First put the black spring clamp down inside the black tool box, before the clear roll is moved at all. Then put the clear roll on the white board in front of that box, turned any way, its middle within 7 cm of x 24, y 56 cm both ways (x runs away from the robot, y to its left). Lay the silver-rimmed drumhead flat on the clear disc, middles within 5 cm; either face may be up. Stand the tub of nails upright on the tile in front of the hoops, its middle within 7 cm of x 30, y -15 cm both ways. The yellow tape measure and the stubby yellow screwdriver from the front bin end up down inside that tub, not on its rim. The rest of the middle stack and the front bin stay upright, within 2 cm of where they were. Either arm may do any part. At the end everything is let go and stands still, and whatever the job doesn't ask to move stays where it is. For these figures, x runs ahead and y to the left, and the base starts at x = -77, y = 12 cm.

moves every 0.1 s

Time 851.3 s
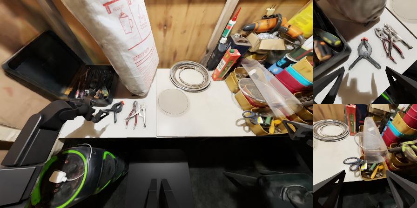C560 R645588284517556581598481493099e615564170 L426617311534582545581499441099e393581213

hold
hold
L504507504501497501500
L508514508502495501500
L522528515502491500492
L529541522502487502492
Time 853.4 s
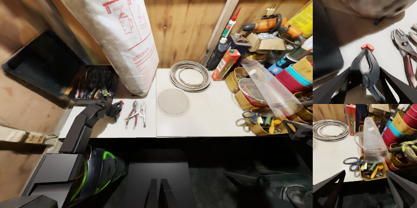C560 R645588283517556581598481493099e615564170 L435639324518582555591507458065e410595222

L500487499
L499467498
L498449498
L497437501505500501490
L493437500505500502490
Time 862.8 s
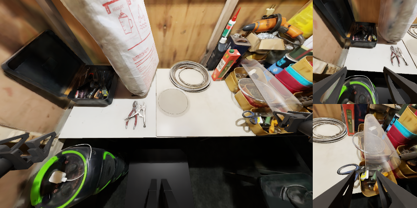C560 R646598299517555582598481493046e619571184 L402582268494555583600500508087e428571156

R507525532499500501491
R509521526
R507513517
R505508510
R503504504500501500460
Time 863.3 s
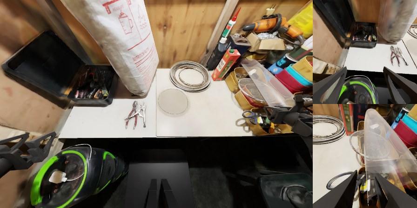C560 R648605308517556581598481493033e622575194 L402582268494555583600500508087e428571156

R501502503500500500460
R501500502500500500476
R501501501500500500495
hold
hold
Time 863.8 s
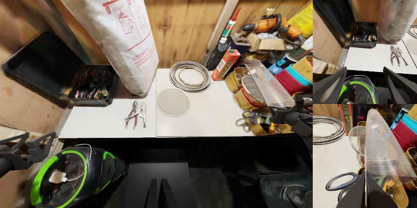C560 R648605309517556581598481492002e622575194 L402582268494555583600500508087e428571156

hold
R499498499
R498495497501500500499
R495487490503500500500
R491481484504500500500
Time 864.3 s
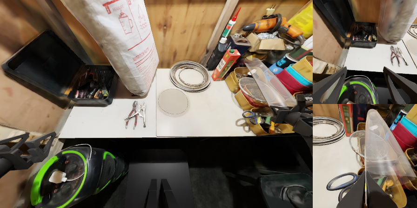C560 R648602308517554582598481492001e621574192 L402582268494555583600500508087e428571156

R489478469506500499500
R486482459506500500500
R487485452504501500500
R489484453504500499500
R491485466504500499500
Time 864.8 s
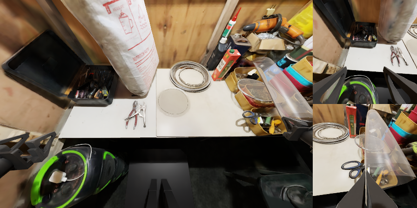C560 R643596288517549585598481491001e613571175 L402582269494555583600500508087e428571156

R495489476503501499500
R496491489
R498493495
R498496497
R498496497
R498496497
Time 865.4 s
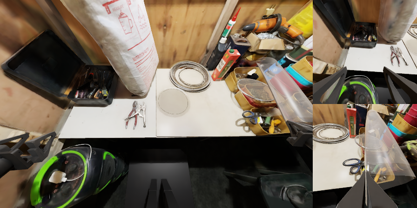C560 R643595285518547586598480491001e610569170 L402582268494555583600500508087e428571156

R498496497
R499497497
R499498498
hold
hold
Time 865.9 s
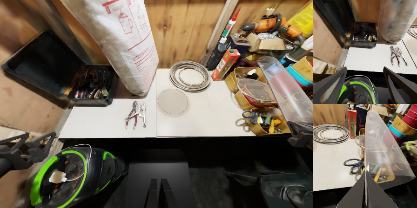C560 R642594285518547587598480490001e609569169 L402582268494555583600500508087e428571156

hold
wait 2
R493500500500496500500
R485500500500491500500
R471501500499482501500
R459501501499475501500
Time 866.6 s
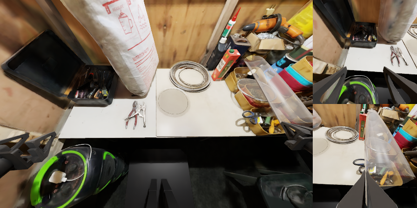C560 R632593284500546589598482509001e611566168 L402582268494555583600500508087e428571156

R456502503498471500500
R452504502498470501500
R453505501498470501500
R455506501498470500500
R455507502497471500500
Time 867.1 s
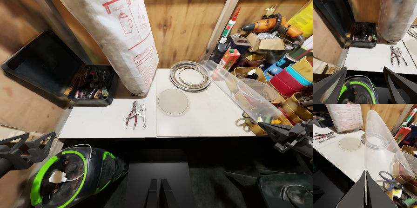C560 R606594283452546575579485559001e623557174 L402582268494555583600500508087e428571156

R454505503498471500500
R448504509500474500500
R444503513500477500500
R435505513500478500500
R432506514501480499500
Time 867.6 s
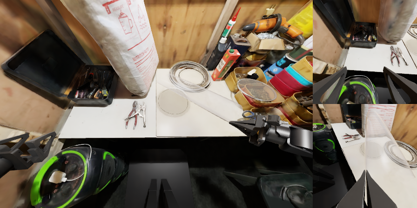C560 R578597285426546548549488586001e632560193 L402582268494555583600500508087e428571156

R431506514501481499500
R431505513501480500500
R432504513501480500500
R432504514501482500500
R429506513500484502500
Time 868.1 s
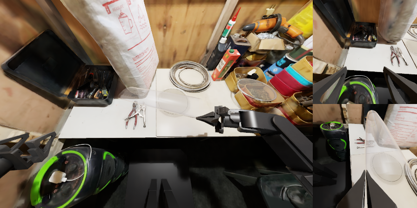C560 R543601291415548523519487597001e628575220 L402582268494555583600500508087e428571156

R430508513500485502500
R433510511499489501500
R434512511499494500500
R433514508500496499500
R431514507500497499500
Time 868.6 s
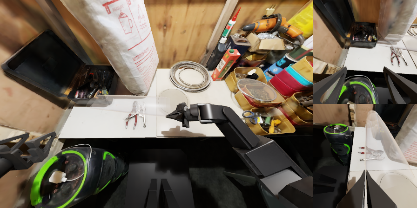C560 R509606295413548511506488599001e606593240 L402582268494555583600500508087e428571156

R431512507500497500500
R432513507500497499500
R433514508500497498500
R432514508499497499500
R431514507499497499500
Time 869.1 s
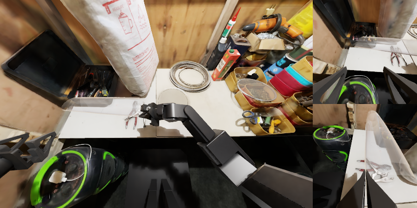C560 R475612297413548508503488599001e578603250 L402582268494555583600500508087e428571156

R432515507500497498500
R434516506500497497500
R436517506500497497500
R449522505500497497500
R463527504499498496500
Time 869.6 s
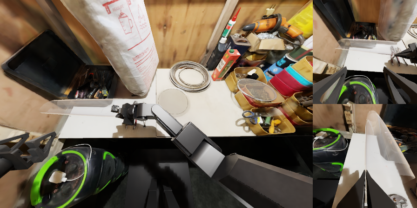C560 R445619299413548506499488599001e554602260 L402582268494555583600500508087e428571156

R480533504499499495500e488489523
R487534504500499495500e494489522
R494527503502498494500
R498522504501500495500
R497509501
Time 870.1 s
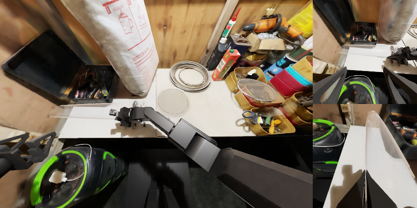C560 R440631300415552505500490599001e550600265 L402582268494555583600500508087e428571156

R497502502e499495510
R498500503e500495510
R500501503502498498500
R502502504
R502502504
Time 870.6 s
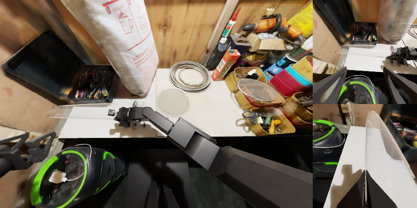C560 R439630300415552505499489599001e550599266 L402582268494555583600500508087e428571156

R502502503
R502503502
R501502501
hold
hold
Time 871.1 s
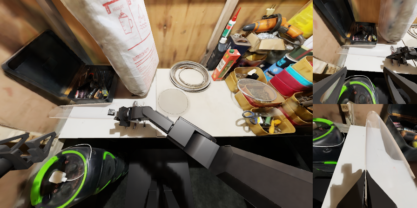C560 R439630300415553505498488599001e550598267 L402582268494555583600500508087e428571156

hold
hold
R500500500500500500535
R500500500500500500535
R500500500500500500525
R500501499500500500506
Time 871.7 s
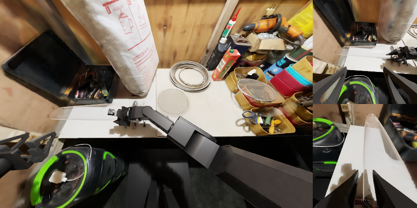C560 R439630300415553505498488599035e550598267 L402582268494555583600500508087e428571156

hold
hold
hold
R508495499
R515489498
R534476499501501501500
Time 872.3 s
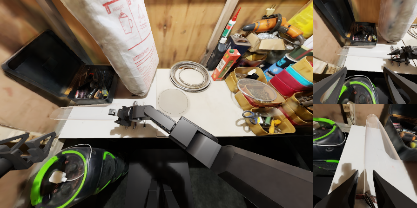C560 R443627300416554504497487599035e554599266 L402582268494555583600500508087e428571156

R548467501502503501500
R560470504506509501500
R563475504509513500500e556507470
R566482504511517499500e555506463
R568485506514518499500
